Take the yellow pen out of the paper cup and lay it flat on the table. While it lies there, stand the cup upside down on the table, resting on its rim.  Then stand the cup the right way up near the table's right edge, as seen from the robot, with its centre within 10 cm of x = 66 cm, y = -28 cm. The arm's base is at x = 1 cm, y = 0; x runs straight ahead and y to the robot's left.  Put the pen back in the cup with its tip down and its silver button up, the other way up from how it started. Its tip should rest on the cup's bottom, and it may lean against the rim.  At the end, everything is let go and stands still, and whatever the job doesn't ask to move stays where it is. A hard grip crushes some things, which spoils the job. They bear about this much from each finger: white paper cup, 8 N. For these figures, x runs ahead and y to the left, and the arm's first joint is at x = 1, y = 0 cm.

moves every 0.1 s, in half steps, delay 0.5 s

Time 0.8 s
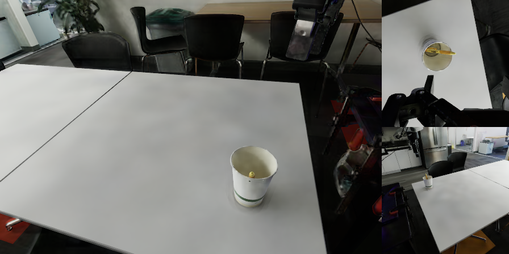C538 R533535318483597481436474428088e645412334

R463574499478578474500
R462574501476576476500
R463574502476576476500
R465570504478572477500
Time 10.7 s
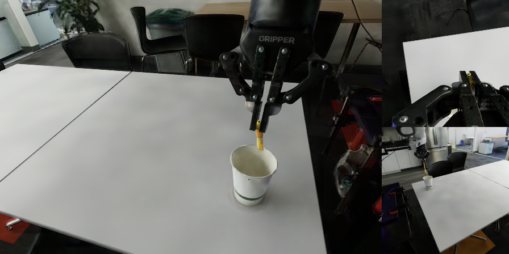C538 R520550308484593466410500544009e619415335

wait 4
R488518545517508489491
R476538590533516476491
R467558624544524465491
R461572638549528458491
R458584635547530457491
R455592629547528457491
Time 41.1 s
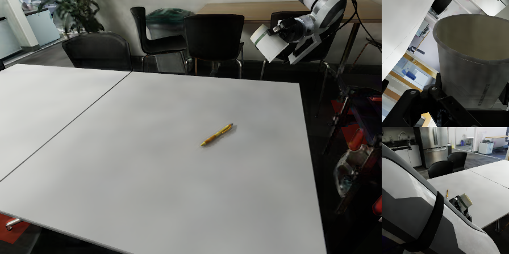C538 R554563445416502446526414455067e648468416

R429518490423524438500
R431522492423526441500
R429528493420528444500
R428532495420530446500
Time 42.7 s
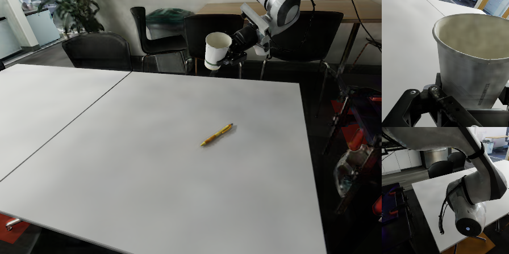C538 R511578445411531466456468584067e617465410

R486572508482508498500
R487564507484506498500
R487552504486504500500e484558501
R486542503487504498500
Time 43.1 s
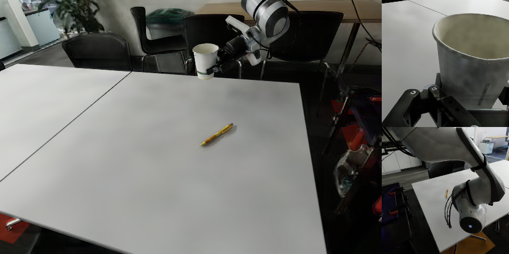C538 R504588445411532468464492593067e613473411

R486530500487502498500
R485520496487502501500
R487514496487502501500
R490512496486502503500
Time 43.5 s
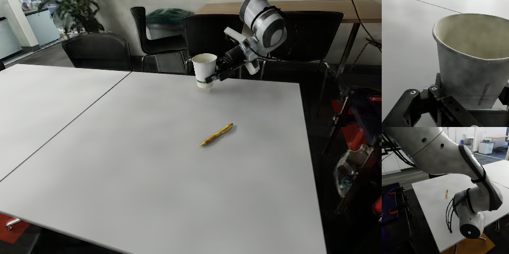C538 R504596446411532469466495594067e611480412

R492510494486502503500
R492510494486502503500
R492508494486502503521
R492508494486502503521
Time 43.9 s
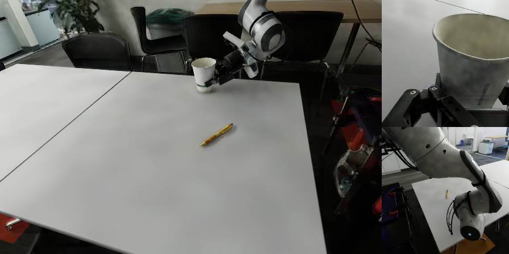C538 R503599447411533470466495594067e609483412

R493508493487502501519
R496506496492500500510
R496502499
hold
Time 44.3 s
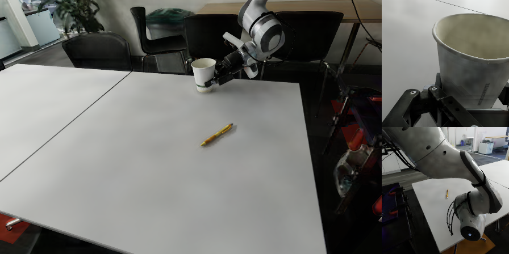C538 R503600447411533470466495594070e609484412

hold
hold
R503500497
R504500496
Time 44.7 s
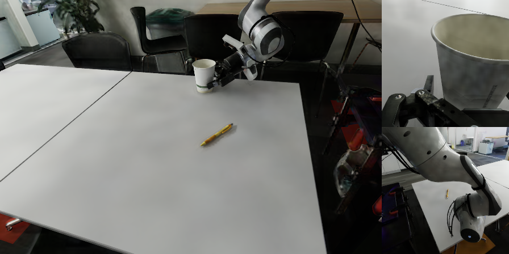C538 R502601446410531469467500594088e609486412

R504500496
R504500496
R503500497
hold
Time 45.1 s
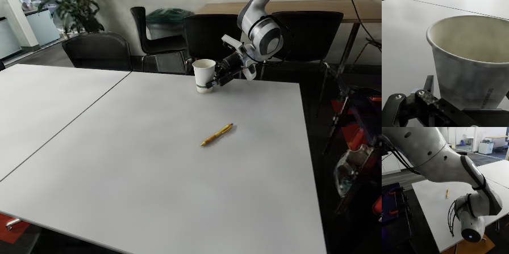C538 R502600446410530469467500594088e609486412

hold
hold
hold
R527490508
R549482516
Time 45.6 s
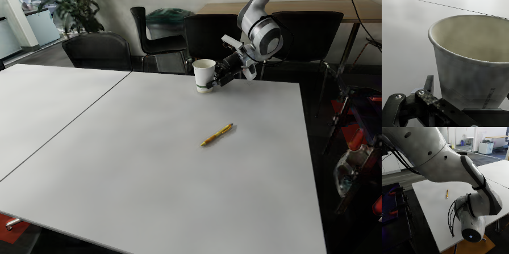C538 R502601446410531468466500594088e609486412

R579470524
R599456527
R607452505504498493500
R609454481510494485500
R597464428519488468500
R587474385530482454500
R573484351539478440460
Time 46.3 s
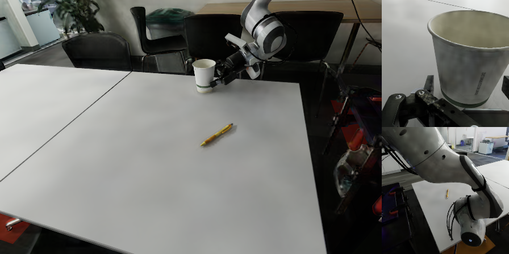C538 R509599450411532468467500594088e612483413

R565488328544474433460
R555488321548472429460
R548486323548472429464
R535486329548474429473
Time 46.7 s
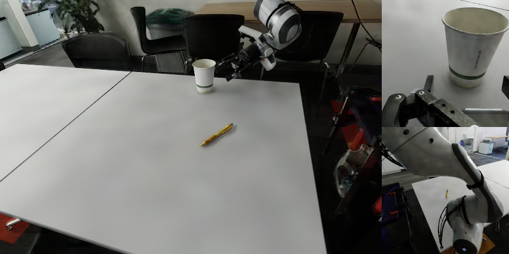C538 R523596447415542468464500593088e615470410

R521486338545476429482
R505486350544478433492
R494488364541480438500
R496488409530486459500
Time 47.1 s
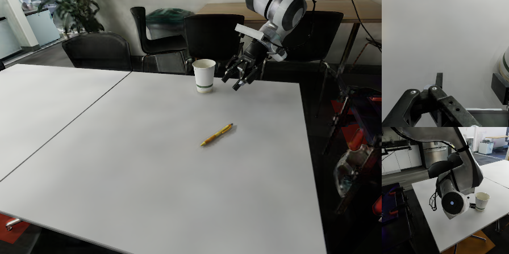C538 R528597423439573470452496588057e606452396

R494490431526490466500
R497492448522492471500
R499494467519494476500
R496494467513496482500
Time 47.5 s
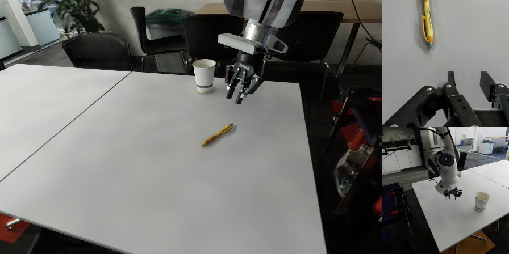C538 R527597398473594481440499580040e593442374

R502498479506496489500
R507500493502498493500
R510504502
R510504504
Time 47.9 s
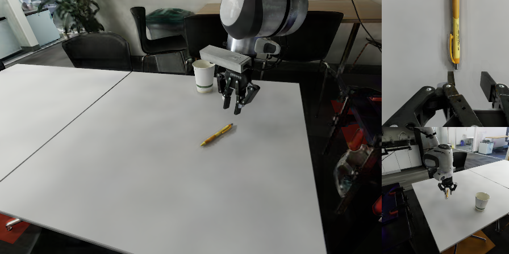C538 R525596388489599493435499576040e585440355

R507504502
R506504497
R503504497
hold
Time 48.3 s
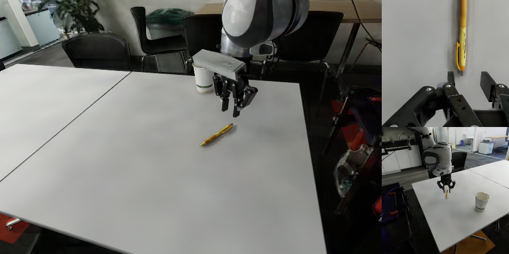C538 R524595385493600496435498576040e583440348

hold
hold
hold
hold
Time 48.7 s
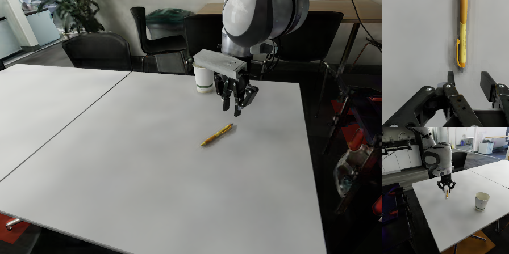C538 R525596385494600496435499576040e583440348

R496504499
R493510496
R490512496
R487516493
R483518491500502500500
R482518490
R482520490
R482520487
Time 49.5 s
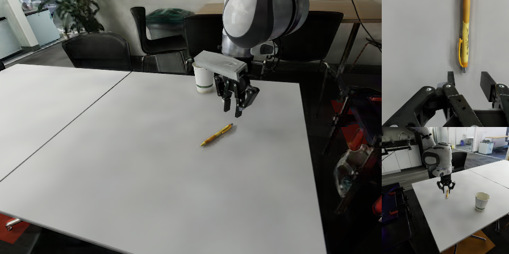C538 R525596385495600495435500576040e583440348

R482518487
R479518487500506503500
R479518487500508503500
R480518488500508503500
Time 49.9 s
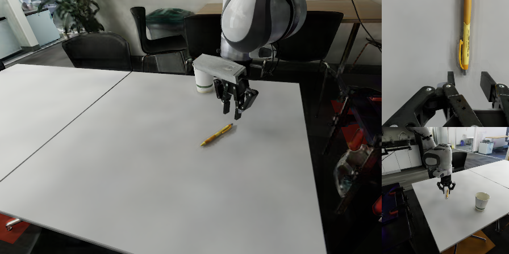C538 R525598385495600496434500575040e581442348

R482520490500506503500
R483522491501506504500
R485520493501506504500
R485520496501506504500
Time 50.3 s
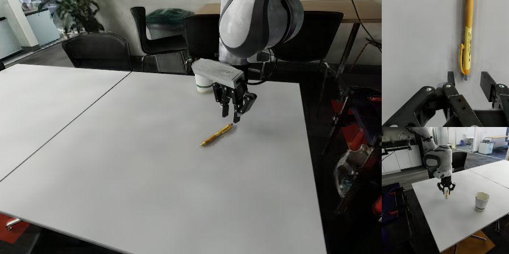C538 R524601383496600495434501575040e580444348

R483522497501506504500
R483518500501506507500
R484518498501506507500
R484520498501506507500
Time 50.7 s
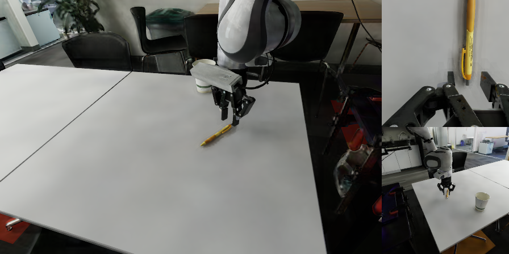C538 R523603382497600495434502575040e579445348

R484518501503504506500
R484518501503504506500
R484518501503504506500
R483518500501504507500
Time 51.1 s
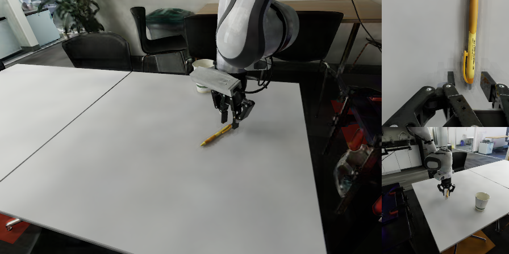C538 R523605382497600495435502576040e578447348

R484516498501504507500
R484516501501504507500
R486514503501504507500
R486512503501504507500
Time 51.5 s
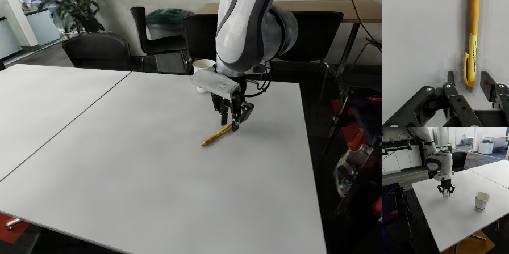C538 R523607382497600495435502576040e577449349

R487510501503502506500
R487510501503502506500
R487510501503502506460
R487510501503502506460
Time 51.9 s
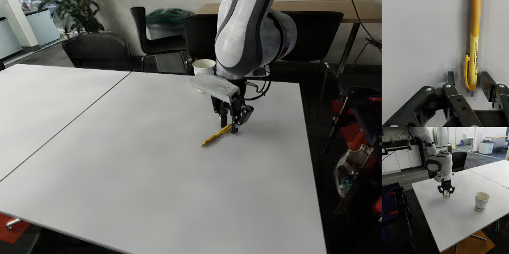C538 R523609382497600495435502576040e576450349

R490512498501500504463
R497512494499500501472
R503512492497498500481
R504510490497498500484
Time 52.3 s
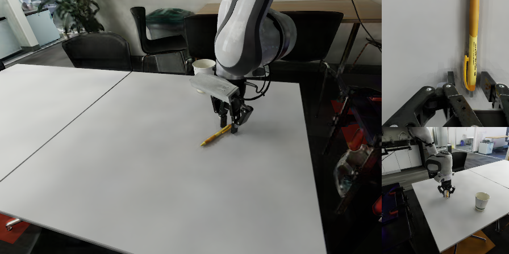C538 R522609382496600495436501577037e576450349

R504510490497498500484
R500500500500500500484
hold
hold
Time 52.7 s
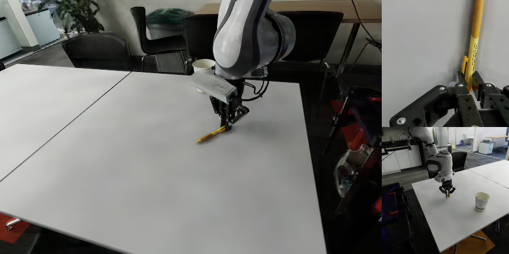C538 R520608383494600497437499578016e576450350

hold
R500474503
R500446506501498499490
R500410523509496494490
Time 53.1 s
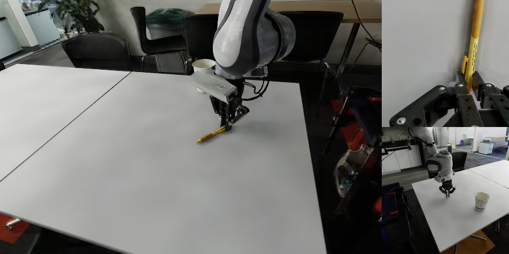C538 R520608383494600496437499578016e576450349

R499376537514492489490
R502352554523488483490
R506342567529486478490
R514344578534484472490
R517350587539484471490
R514358598542484468490
R510364605544482468490
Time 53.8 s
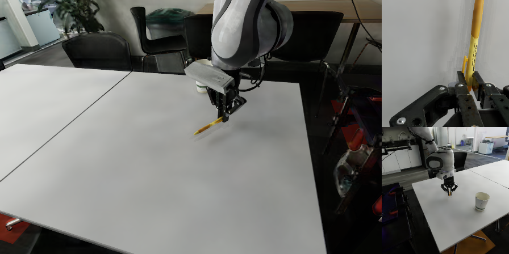C538 R518598390496600504433495574016e578446344

R505374615547480468490
R502382626551480467490
R499398637557478464490
R495410647561476463490
